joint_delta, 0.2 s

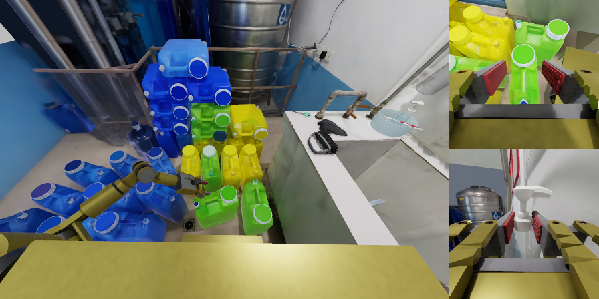R joints 56 32 -79 -50 79 -21 52, 638 -891 1241, 96 -20 19, -20 -98 -3, 29. L joints -100 -77 131 -95 144 -60 -144, 428 92 565, 23 -59 -78, -95 -32 -3, 58. Torso joints 58. Base. Camera 62 3 1317, 66 -1 -75, 1 -100 2

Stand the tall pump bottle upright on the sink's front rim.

R585475523408518618438484 L500500500500500500500501 B500500500
